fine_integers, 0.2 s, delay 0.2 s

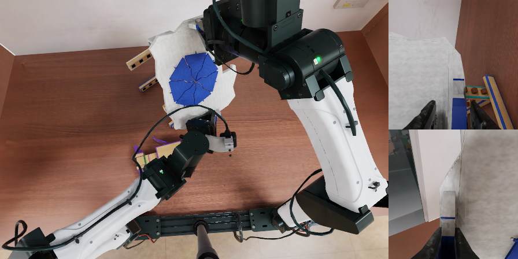R 414 -7 450, 74 49 -46, -46 -12 -88, 9. L 295 -36 228, 80 -49 -34, -46 -14 -88, 26. Camera 72 31 786, 32 -2 -95, -7 -100 0
41353,-723,45021,-17578,11298,-5201,887,29543,-3577,22824,-14755,17792,-15341,2627

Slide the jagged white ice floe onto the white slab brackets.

41153,-725,45093,-17589,11250,-5071,0,29402,-3683,22613,-14694,17924,-15345,2542
